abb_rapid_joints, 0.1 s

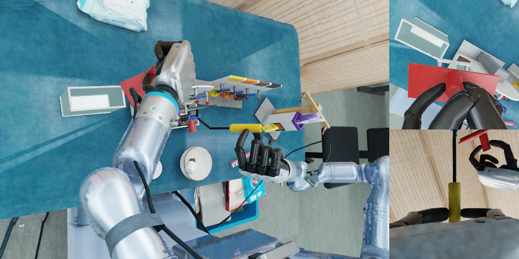R joints 73 -82 13 -100 -96 69 -100, 364 102 410, 92 38 -14, -33 90 28, 15, tips -5 100 107, -24 113 138, -25 80 84, -39 82 69, -57 80 61. L joints -73 -32 18 -90 102 48 -11, 481 266 319, 1 -10 -99, 59 -80 9, 20, tips 24 95 111, 55 111 138, 46 80 85, 53 84 62, 67 80 48. Camera 347 493 797, 4 -56 -83, -4 -83 55
T_ROB_R: MoveAbsJ [72.7,-81.9,13.1,-100.1,-96.3,69.4,-99.6], vmax, fine, tool0;
T_ROB_R: g_MoveTo 14.7;
T_ROB_R: Set_thumb [-5.2,100.0,107.4];
T_ROB_R: Set_index [-24.1,112.7,138.0];
T_ROB_R: Set_middle [-24.7,80.4,83.7];
T_ROB_R: Set_ring [-39.1,81.8,69.0];
T_ROB_R: Set_little [-56.6,79.6,61.5];
T_ROB_L: MoveAbsJ [-73.0,-31.8,17.8,-90.0,102.3,48.2,-10.9], vmax, fine, tool0;
T_ROB_L: g_MoveTo 19.5;
T_ROB_L: Set_thumb [24.4,94.6,111.0];
T_ROB_L: Set_index [55.1,111.3,137.8];
T_ROB_L: Set_middle [46.2,79.9,84.7];
T_ROB_L: Set_ring [53.2,84.3,62.1];
T_ROB_L: Set_little [66.8,80.4,48.4];

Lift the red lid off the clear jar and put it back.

T_ROB_R: MoveAbsJ [70.3,-79.2,14.8,-112.1,-86.8,65.9,-111.4], vmax, fine, tool0;
T_ROB_R: g_MoveTo 0.4;
T_ROB_R: Set_thumb [-5.3,99.8,107.8];
T_ROB_R: Set_index [-24.1,112.2,137.7];
T_ROB_L: MoveAbsJ [-65.9,-39.3,19.6,-75.7,110.6,62.6,-13.8], vmax, fine, tool0;
T_ROB_L: g_MoveTo 0.0;
T_ROB_L: Set_thumb [24.8,94.3,111.7];
T_ROB_L: Set_index [55.0,111.1,137.7];
